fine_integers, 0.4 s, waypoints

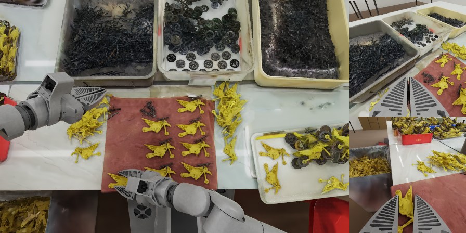R 325 216 20, 18 75 -64, 97 -23 0, 37. L 584 258 168, 54 -43 -72, -63 -78 0, 4. Camera 298 32 830, 30 0 -95, -1 -100 0
32455,21558,2035,-19175,-15155,-9015,3699,58443,25783,16849,25507,-8971,10275,380

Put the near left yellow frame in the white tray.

32411,21470,2986,-19174,-15151,-9017,0,68180,28193,17273,26624,-6414,11268,0
